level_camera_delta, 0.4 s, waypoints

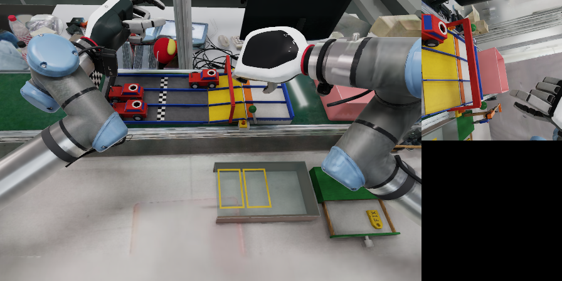R 142 435 447, 12 98 17, -81 0 58, 48, tips -19 107 197, -17 169 198, -17 126 121, -38 126 106, -58 118 91. L -118 357 621, 98 -15 12, -12 1 99, 53, tips 6 102 198, 2 169 198, 8 123 121, 30 123 107, 51 116 93. Camera 823, 4 85 52, 100 -5 0

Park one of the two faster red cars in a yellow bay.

R346532511497544505510t500501500i500499500m500500500r500500500 L349496473500500500505t500500500i500499500r500500500
